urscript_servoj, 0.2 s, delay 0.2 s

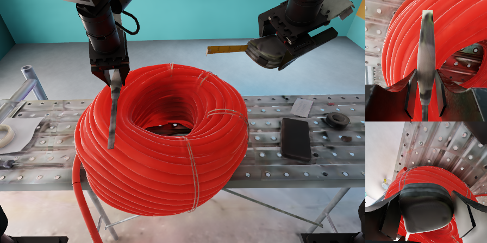R joints 19 95 98 -70 16 85, 360 -219 284, 43 -14 -89, -85 -39 -35, 75. L joints -31 101 92 -59 -19 -37, 348 160 229, 47 10 -88, 17 -98 -2, 28. Camera -146 -11 528, 74 2 -67, 0 -100 -2
servoj([0.3363, 1.6650, 1.7068, -1.2294, 0.2760, 1.4813]) # right
rq_move(35) # right
servoj([-0.5454, 1.7629, 1.6084, -1.0368, -0.3361, -0.6517]) # left
rq_move(173) # left

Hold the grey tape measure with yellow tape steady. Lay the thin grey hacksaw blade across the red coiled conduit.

servoj([0.3363, 1.6650, 1.7068, -1.2294, 0.2773, 1.4814]) # right
rq_move(94) # right
servoj([-0.5453, 1.7508, 1.6091, -1.0383, -0.3354, -0.6506]) # left
rq_move(255) # left
